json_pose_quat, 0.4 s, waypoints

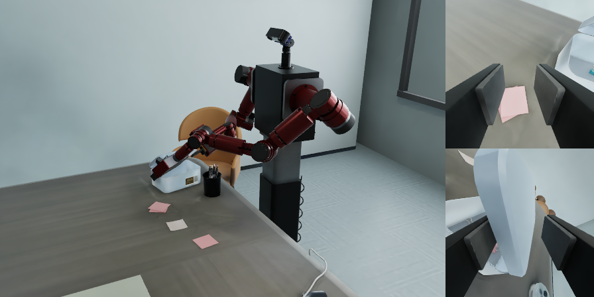R 414 -196 151, 88 40 -26, 46 -55 70, 50. L 635 54 149, 48 -55 -68, -75 -67 1, 31. Camera 939 1740 890, -32 -88 -34, -94 34 0
{"right": {"position": [0.414, -0.196, 0.151], "rotation": [0.115, 0.649, 0.458, 0.596], "gripper": 0.050}, "left": {"position": [0.635, 0.054, 0.149], "rotation": [0.167, 0.838, -0.373, 0.361], "gripper": 0.031}}

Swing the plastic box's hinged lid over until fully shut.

{"right": {"position": [0.411, -0.176, 0.136], "rotation": [0.167, 0.602, 0.524, 0.579], "gripper": 0.054}, "left": {"rotation": [0.166, 0.839, -0.373, 0.361], "gripper": 0.030}}
